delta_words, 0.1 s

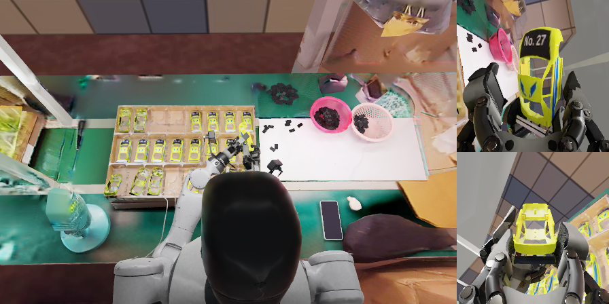R 92 1035 459, -14 -27 95, 51 80 30, 55. L 76 1034 495, 71 -7 70, 7 -98 -17, 78. Camera 1281, 1 92 39, 100 -1 0

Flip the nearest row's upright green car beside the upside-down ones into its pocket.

R left 14 away 4 tipaway 5 cw 6 tipright 24 close 41 L left 14 up 3 away 7 tipnear 4 tipleft 10 open 1
